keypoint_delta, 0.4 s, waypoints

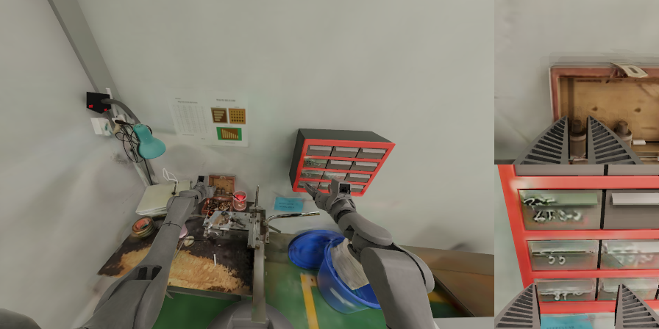R 334 438 493, 12 31 94, 99 0 -13, 99. L -228 630 695, 8 53 84, 100 0 -10, 22. Base. Camera 757, 0 54 84, 100 -1 0

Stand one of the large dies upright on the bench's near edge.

R500500500504500499496500501 L502515516506499500497499501 B500500500
